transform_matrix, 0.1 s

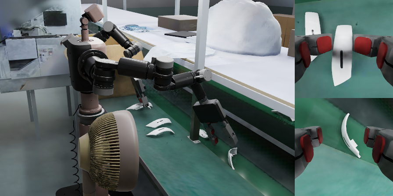R 614 -500 73, 45 -18 -88, 36 -86 35, 106. L 420 179 64, 33 12 -94, -5 -99 -15, 12. Camera -322 -1718 867, 35 87 -34, 93 -37 0
right matrix: 0.821 0.357 0.447 0.614 0.471 -0.864 -0.176 -0.500 0.323 0.355 -0.877 0.073; gripper: 0.106
left matrix: 0.944 -0.053 0.326 0.420 -0.097 -0.988 0.122 0.179 0.315 -0.147 -0.938 0.064; gripper: 0.012

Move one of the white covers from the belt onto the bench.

right matrix: 0.820 0.356 0.447 0.615 0.471 -0.865 -0.175 -0.500 0.324 0.354 -0.877 0.072; gripper: 0.066
left matrix: 0.944 -0.052 0.326 0.420 -0.097 -0.988 0.122 0.179 0.316 -0.146 -0.938 0.064; gripper: 0.000
